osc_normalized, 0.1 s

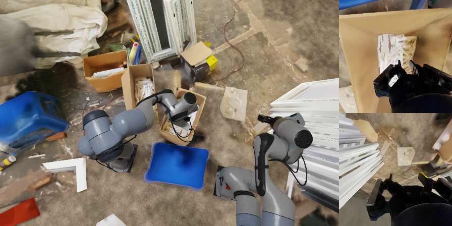R 347 -434 403, 48 1 -88, 1 100 2, 88. L 275 57 182, -11 13 -99, 17 98 11, 37. Camera -52 33 1444, 27 7 -96, 24 -97 0

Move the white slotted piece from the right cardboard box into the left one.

[0.000, 0.000, 0.000, 0.000, 0.000, 0.000, -1.00, -0.004, 0.004, -0.030, 0.000, 0.000, 0.000, 0.15]
